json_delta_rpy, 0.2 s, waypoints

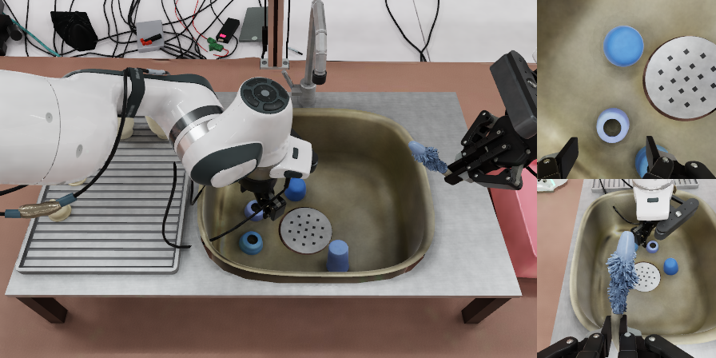R 390 -268 318, -1 57 -82, 100 1 -1, 12. L 479 41 81, 11 5 -99, -77 -63 -12, 73. Camera -1 7 873, 56 1 -83, 2 -100 0

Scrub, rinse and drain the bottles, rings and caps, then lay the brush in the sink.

{"right": {"position": {"x": 0.2, "y": 0.1, "z": 0.0}, "grip": 0.00}, "left": {"position": {"x": 5.0, "y": -1.9, "z": -4.8}, "rotation": {"roll": 1.1, "pitch": -0.9, "yaw": 0.6}}}
